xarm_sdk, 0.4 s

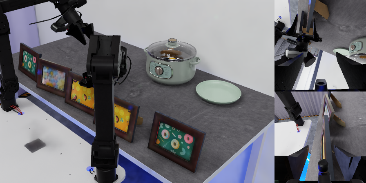R 220 44 132, -21 82 -53, 97 11 -21, 61. L 294 108 269, 9 -69 -71, 88 40 -27, 79. Camera -496 -897 772, 63 59 -50, 68 -73 1
right.set_servo_cartesian([220.1, 43.7, 131.8, -158.3, -54.9, 78.4])
right.set_gripper_position(595)
left.set_servo_cartesian([294.1, 108.1, 268.7, -159.4, 40.3, 127.9])
left.set_gripper_position(767)

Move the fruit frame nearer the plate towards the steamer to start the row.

right.set_servo_cartesian([224.4, 38.4, 139.5, -158.7, -54.5, 78.4])
right.set_gripper_position(604)
left.set_gripper_position(773)
